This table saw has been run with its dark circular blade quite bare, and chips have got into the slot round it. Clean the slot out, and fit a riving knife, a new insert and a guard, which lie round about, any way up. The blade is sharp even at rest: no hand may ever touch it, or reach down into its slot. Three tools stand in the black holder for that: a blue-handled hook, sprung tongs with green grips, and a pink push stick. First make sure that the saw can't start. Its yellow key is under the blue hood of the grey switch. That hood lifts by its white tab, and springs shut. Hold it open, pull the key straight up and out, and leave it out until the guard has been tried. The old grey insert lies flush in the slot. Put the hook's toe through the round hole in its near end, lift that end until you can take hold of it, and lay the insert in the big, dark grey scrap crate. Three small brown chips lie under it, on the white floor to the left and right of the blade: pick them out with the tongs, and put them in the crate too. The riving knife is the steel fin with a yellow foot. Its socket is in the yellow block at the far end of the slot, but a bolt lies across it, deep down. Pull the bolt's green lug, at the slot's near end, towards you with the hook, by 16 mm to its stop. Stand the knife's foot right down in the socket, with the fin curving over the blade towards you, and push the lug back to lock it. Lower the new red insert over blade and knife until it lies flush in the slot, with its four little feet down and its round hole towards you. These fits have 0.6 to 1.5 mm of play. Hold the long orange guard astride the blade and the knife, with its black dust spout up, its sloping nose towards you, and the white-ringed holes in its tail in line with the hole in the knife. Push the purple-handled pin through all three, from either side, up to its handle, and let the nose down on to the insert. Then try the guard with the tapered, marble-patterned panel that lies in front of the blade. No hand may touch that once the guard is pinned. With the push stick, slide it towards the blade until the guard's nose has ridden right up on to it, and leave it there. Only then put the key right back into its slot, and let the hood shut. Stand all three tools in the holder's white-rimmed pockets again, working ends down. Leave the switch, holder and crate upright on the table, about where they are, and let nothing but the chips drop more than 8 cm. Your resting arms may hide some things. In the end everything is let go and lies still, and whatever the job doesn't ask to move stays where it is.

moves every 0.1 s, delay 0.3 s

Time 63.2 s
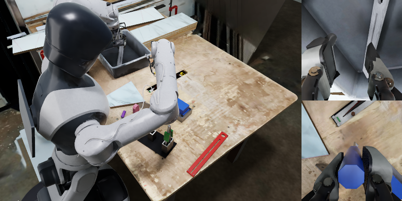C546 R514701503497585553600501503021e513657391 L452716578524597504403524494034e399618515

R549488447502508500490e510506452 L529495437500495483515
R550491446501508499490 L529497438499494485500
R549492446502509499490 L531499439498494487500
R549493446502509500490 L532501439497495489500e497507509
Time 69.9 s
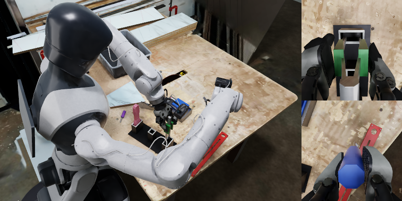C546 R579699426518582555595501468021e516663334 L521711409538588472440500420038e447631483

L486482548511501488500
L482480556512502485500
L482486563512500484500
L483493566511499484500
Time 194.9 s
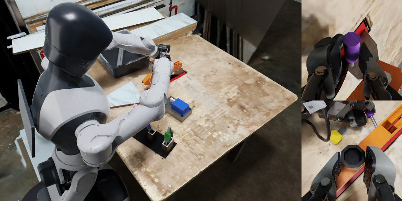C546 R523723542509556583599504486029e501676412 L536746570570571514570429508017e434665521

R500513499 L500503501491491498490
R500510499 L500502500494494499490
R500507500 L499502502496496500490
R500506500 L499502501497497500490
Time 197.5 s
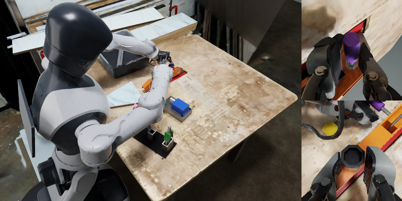C546 R523734542509556582599504486029e499681413 L539748567570571512560434545017e435667520

hold
hold
hold
L502500498
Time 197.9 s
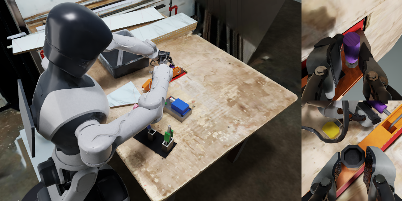C546 R523734542509556582599504486029e499681413 L539748565569571512560434545017e435667520

L502500497
L503500497
L503500496
L502500497500500500514
L500500499500500500512
L500500500500500500510
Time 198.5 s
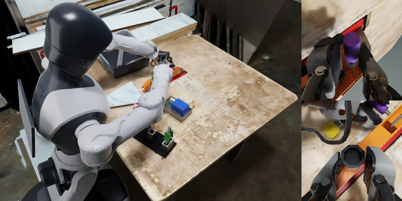C546 R523734542509556582599504486029e499681413 L540748565570571512560434545017e436667520

hold
hold
hold
hold
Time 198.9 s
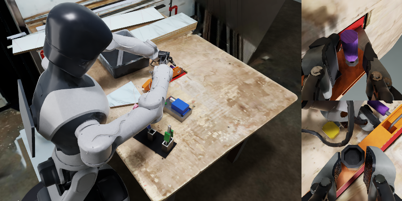C546 R523734542509556582599504486029e499681413 L540748564570571512560434545028e436667519

L498500504
L496500507
L495501508
L496502505
L496502504
L496502505
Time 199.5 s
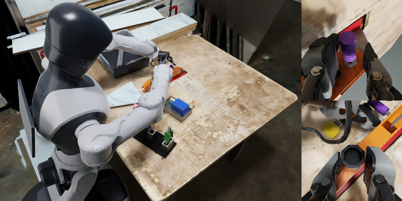C546 R523734542509556582599504486029e499681413 L540747566570570512559433545028e436667520

L495502506
L495502506
L496502505
L497502503501500500472
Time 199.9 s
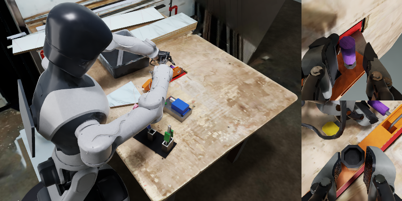C546 R523734542509556582599504486029e499681413 L539748567570570512559434545028e435668520

L498502501501500500472
L498502501500501501484
L498501501500501501484
L499501501501500501484
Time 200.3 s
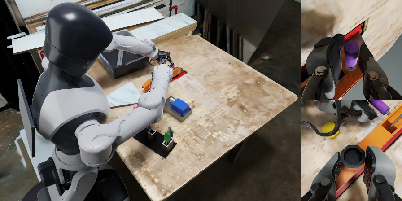C546 R523734542509556582599504486029e499681413 L538748568570570512559433545017e435668520

hold
hold
hold
hold
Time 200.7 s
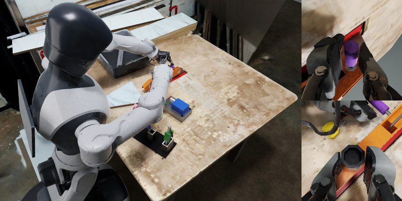C546 R523734542509556582599504486029e499681413 L538748568570571512560433545017e435668520

hold
R500501500501500498490
R499502499502500497490
R499502499502500498522
R499501500501500500522
R500501500500500500518
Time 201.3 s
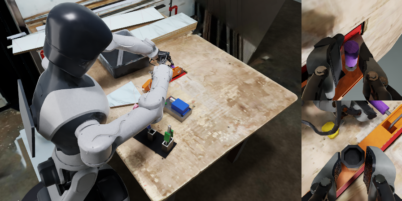C546 R523734542510555583599503486029e500681413 L538748568570571512560433545017e435668520

hold
hold
hold
hold
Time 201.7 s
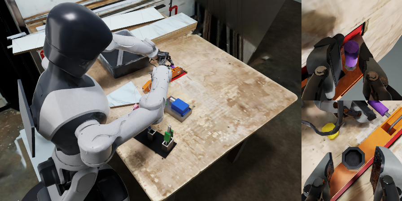C546 R522734542511554584599502486049e500681412 L538748569570571513560433544017e435668520

L502500497
L504500494
L505500492
L506500491
L506500491
L505500492
L505500492
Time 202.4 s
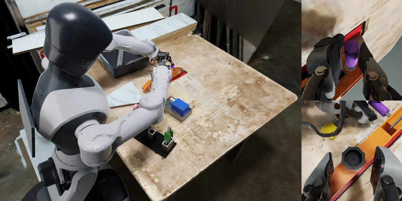C546 R523734542511554584599502486050e500681412 L539748568569571513560433544017e435668520

L506499491
L505499492
L504499494499501499516
L503499495499500499516
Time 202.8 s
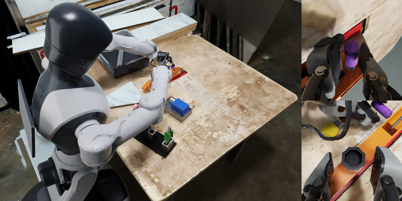C546 R523734542511554584599502486050e500681412 L540748566569571513560433544017e436667520

L503499496500500499513
L502498499
L503496500
L502496500
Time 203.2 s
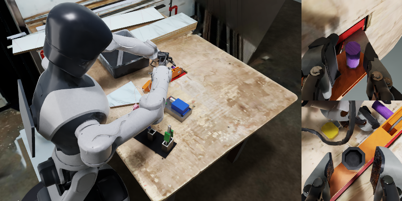C546 R523734542511554584599502486050e500681412 L540749564569571512560434545030e436667519

L502496500
L502496500
L502496501
L502496501
L502497501
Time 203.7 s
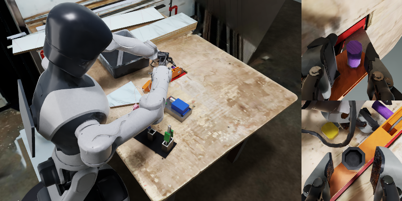C546 R523734542511554584599502486050e500681412 L540749564569571512560433545032e436667519

L502497501
L502496501
L502497501
L502497501
L502497501
L502497500
L502497500
L502497500
L502497500
L502497500500500500469
L502497501500500500469
L502497501500500500482
L501498500500500499484
L502498499500500499484
L502499498500500500484
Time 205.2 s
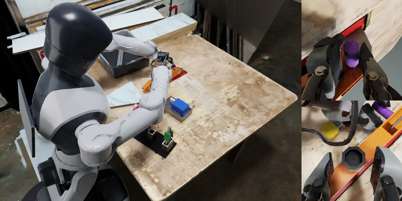C546 R523734542511554584599502486050e500681412 L541748564569571513560434544018e436667519

L502498498
L503498498
L503498498499500499516
L502498499499500499516
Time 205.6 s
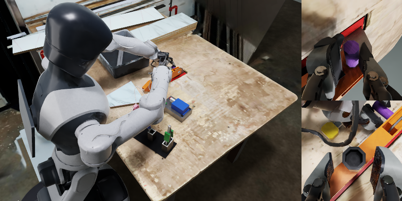C546 R523734542511554584599502486050e500681412 L541748564569571513560433544018e436667519

L501499500500500500513
hold
hold
hold
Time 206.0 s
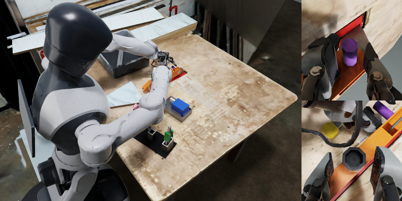C546 R523734542511554584599502486050e500681412 L542748563570571512560433544032e437667519

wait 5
R499494496 L496496499
R498489492 L491492499
R498476481 L490485500501501499500
R498466472500499501500 L490482500502502500500
R498459459498492505500 L496476498508508501500
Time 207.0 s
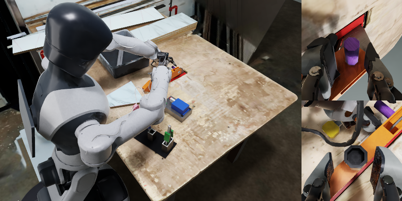C546 R522733541511554583599502486050e502680410 L541747563569571512560434544032e436665519

R499458450495487509500 L502471497513513502500
R502457443494485511500 L503472497519520505500
R501458441495483511500 L502476497525527507500
R498462439495482509500 L498483501529530509500
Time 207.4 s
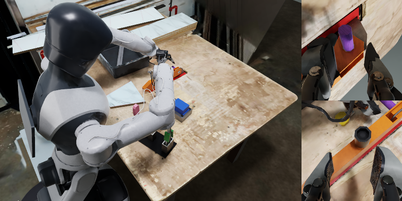C546 R518722528500558581600507495050e512672397 L537740563569571513564431534032e433657520

R496466438496481507500 L496487503531531511500
R492470438497480504509 L495490502531532512528
R492474437498480502509 L495490502530533512528
R489475437498480502505 L491492502529534512518
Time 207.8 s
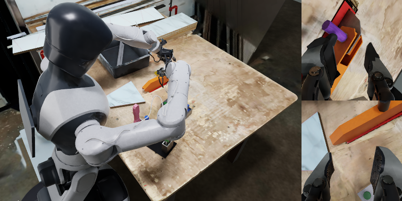C546 R515708503469563571595523522050e519665380 L537733562565574513575437479032e436650516

R489476437498480501500 L489493502528535512500
R485481440499481499500 L486496500527535513500e503490491
R483487443500482497500 L485499500526535514500e503490491
R476500447502484493500 L485499497524536514500
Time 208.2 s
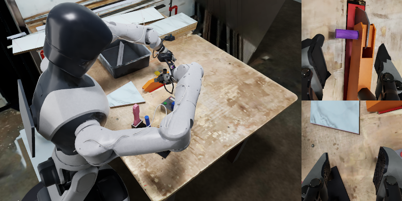C546 R509698476446565554583528549058e521661365 L534729562559579515557472423060e440646510

R472509451505486490500 L484499498524536514500
R468517457506488489500 L482501499523536514500
R470520463507491488500 L482502499523537514500
R473518471506493490500 L481504499522538514500
